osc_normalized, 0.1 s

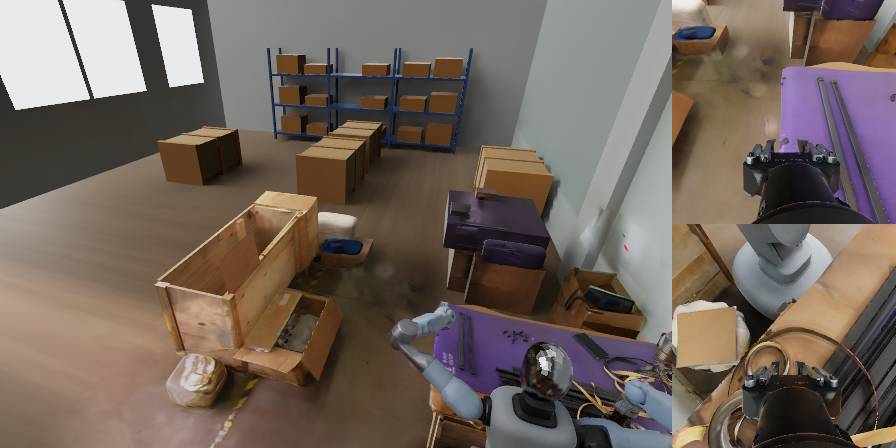R 259 -418 15, -16 20 -97, 76 65 0, 28. L 623 311 115, 57 -1 -82, 1 -100 1, 42. Camera -922 442 1565, 84 27 -47, 31 -95 0

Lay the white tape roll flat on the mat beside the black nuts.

[0.000, 0.002, -0.003, 0.000, 0.000, 0.000, 0.48, 0.000, 0.000, 0.000, 0.000, 0.000, 0.000, 0.18]
